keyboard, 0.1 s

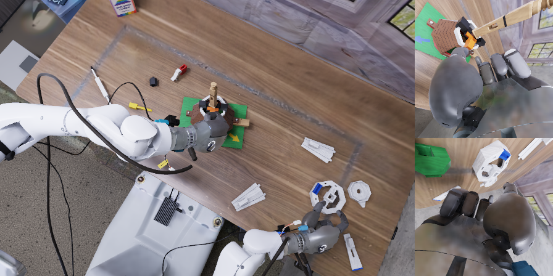R 383 851 -29, 45 60 66, -83 2 55, 39, tips -39 -142 238, -37 -191 240, -13 -152 139, 9 -147 136, 26 -157 126. L 10 750 218, 10 71 70, 99 0 -13, 25, tips -35 141 237, -34 174 237, -12 143 142, 9 141 144, 23 151 131. Camera 956, 0 97 23, 100 0 0

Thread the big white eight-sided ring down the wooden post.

R> d2 f3 s2 k1 e1 j1 z3 L> z2
